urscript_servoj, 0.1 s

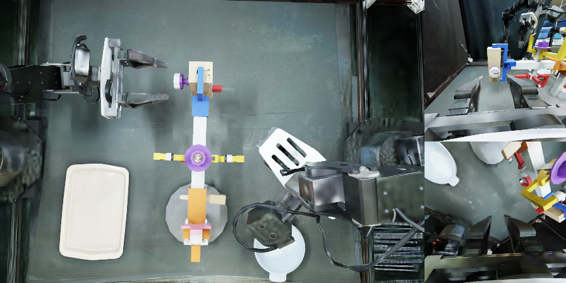R joints 6 -10 12 -8 83 -40, -5 -146 222, 13 9 -99, 66 73 16, 27. L joints 41 11 54 -137 75 162, 152 67 161, -3 -100 6, -100 3 2, 55. Camera -3 -2 699, 7 -5 -100, 0 -100 5
servoj([0.1080, -0.1761, 0.2172, -0.1404, 1.4404, -0.6921]) # right
rq_move(155) # right
servoj([0.7082, 0.1926, 0.9441, -2.3933, 1.3072, 2.8308]) # left
rq_move(50) # left

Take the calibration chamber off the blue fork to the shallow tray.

servoj([0.0206, -0.1393, 0.1543, -0.0898, 1.4551, -0.5902]) # right
rq_move(151) # right
servoj([0.6693, 0.2091, 0.9029, -2.4232, 1.2830, 2.8256]) # left
rq_move(48) # left
